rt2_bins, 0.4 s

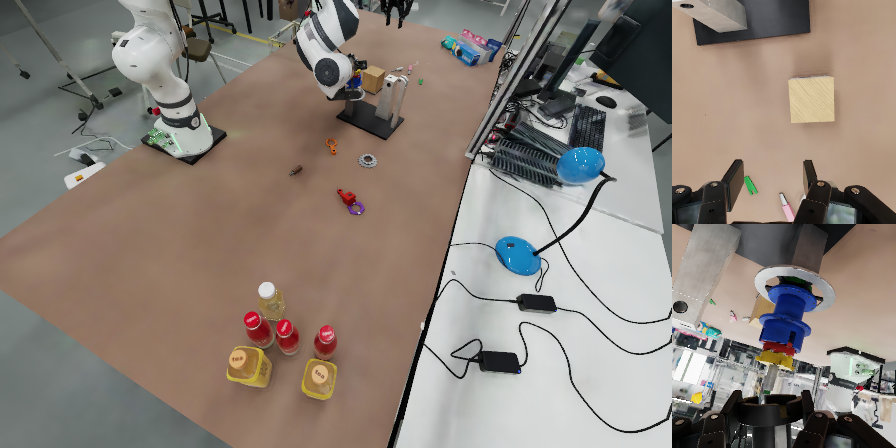R 440 -82 250, -17 91 -37, -92 -28 -26, 54. L 477 263 289, 11 4 -99, -97 20 -10, 54. Camera 834 -1081 767, -20 53 -83, 89 44 6

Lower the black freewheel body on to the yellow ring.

0 127 150 138 130 157 129 214 128 128 128 128 128 128 101
